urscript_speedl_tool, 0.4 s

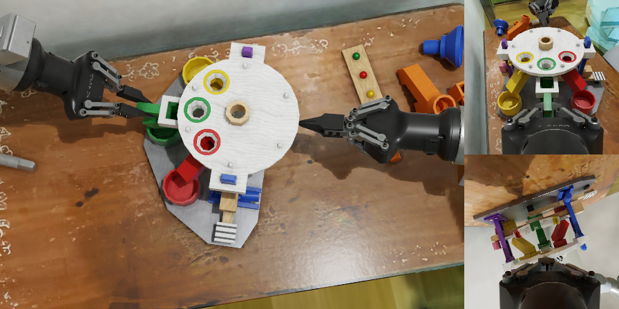R 83 723 212, -97 18 14, -19 -33 -92, 0. L -135 752 242, 71 69 -10, -14 1 -99, 14. Camera 864, -2 97 23, 100 2 0

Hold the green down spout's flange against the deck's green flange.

speedl(in_tool([0.001, -0.001, -0.002, 0.00, 0.00, 0.00]), a=5) # right
rq_move(255) # right
speedl(in_tool([0.005, -0.002, 0.003, 0.00, 0.00, 0.00]), a=5) # left
rq_move(255) # left
